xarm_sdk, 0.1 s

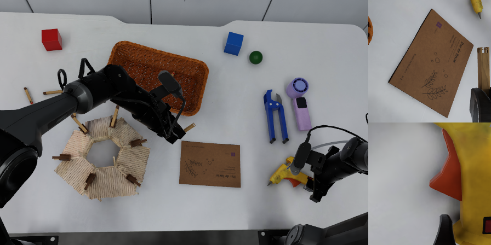R 181 -415 28, 0 1 -100, 86 -52 -1, 52. L 268 -38 164, -16 -66 -74, -78 -37 50, 6. Camera 3 7 862, 38 -8 -92, -2 -100 7
right.set_servo_cartesian([180.9, -415.4, 28.0, -179.6, -0.6, 58.9])
right.set_gripper_position(440)
left.set_servo_cartesian([268.5, -38.5, 164.0, 145.8, -27.2, -47.6])
left.set_gripper_position(52)

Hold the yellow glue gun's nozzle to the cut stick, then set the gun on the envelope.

right.set_servo_cartesian([178.7, -411.6, 19.2, -179.9, -0.5, 58.9])
right.set_gripper_position(437)
left.set_servo_cartesian([268.5, -38.5, 164.0, 145.8, -27.1, -47.6])
left.set_gripper_position(0)
